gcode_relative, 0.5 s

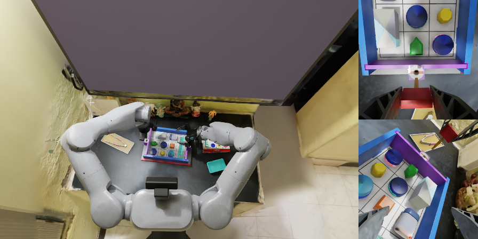R 420 -56 131, 15 81 -57, 77 27 58, 69. L 421 134 147, 1 0 -100, -99 11 -1, 31. Camera -88 -43 1285, 48 -2 -88, 1 -100 2

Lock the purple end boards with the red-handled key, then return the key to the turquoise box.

T1 G91 G1 X0.0 Y0.0 Z0.0 A0.0 B0.0 C0.0 S70.1
T2 G91 G1 X0.7 Y0.0 Z-26.8 A-0.4 B0.0 C0.0 S20.1
